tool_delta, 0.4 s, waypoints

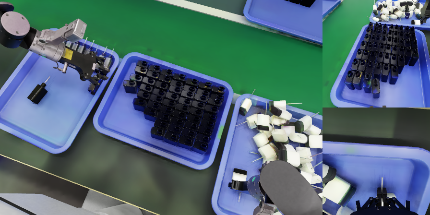R 240 745 19, 0 100 0, -97 0 26, 2. L -172 650 352, 72 69 -9, -12 0 -99, 18. Camera 763, 0 94 35, 100 0 0

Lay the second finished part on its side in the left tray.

R499506500501500500546 L505499550505542497499
